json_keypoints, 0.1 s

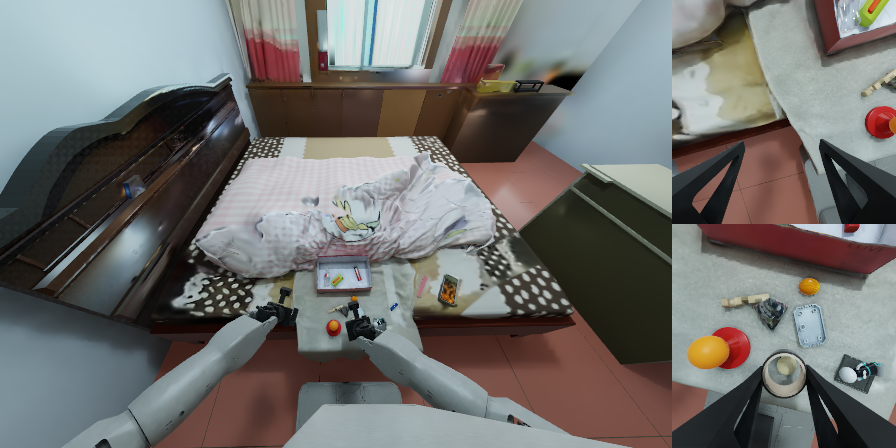R 377 -21 65, 41 11 -91, 26 -97 0, 48. L 417 285 106, 36 -10 -93, -26 -97 0, 89. Base. Camera 160 58 991, 66 0 -75, 0 -100 -1
{"right": {"points": [328.5, -34.3, 174.2, 368.4, 11.8, 65.4, 385.9, -53.8, 65.2]}, "left": {"points": [373.9, 296.9, 217.3, 402.8, 232.9, 105.8, 431.0, 337.7, 105.8]}, "base": [0.0, 0.0, 0.000]}

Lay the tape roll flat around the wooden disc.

{"right": {"points": [328.4, -34.6, 172.6, 368.7, 9.4, 63.8, 385.1, -51.5, 63.5]}, "left": {"points": [373.8, 296.9, 217.2, 402.5, 232.3, 105.7, 431.2, 338.4, 105.8]}, "base": [-0.2, 0.2, 0.000]}
